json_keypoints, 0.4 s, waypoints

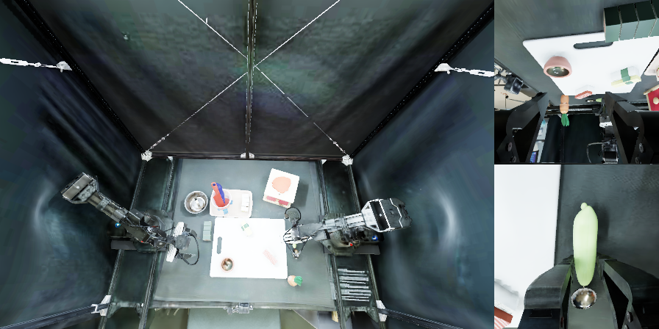R -33 -235 28, 0 -3 -100, 15 -99 3, 21. L -82 216 145, -12 -70 -70, 99 -17 0, 62. Camera -169 8 1127, 44 -1 -90, 2 -100 2
{"right": {"points": [-33.8, -231.2, 147.5, -36.4, -214.7, 27.0, -30.4, -255.0, 28.2]}, "left": {"points": [-67.6, 300.0, 229.7, -41.5, 209.1, 145.3, -122.1, 222.8, 145.2]}}

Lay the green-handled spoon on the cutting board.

{"right": {"points": [-33.6, -227.8, 191.5, -34.8, -220.3, 71.3, -31.8, -240.1, 71.7]}, "left": {"points": [-67.6, 300.0, 229.7, -41.2, 209.0, 145.3, -122.4, 222.9, 145.2]}}
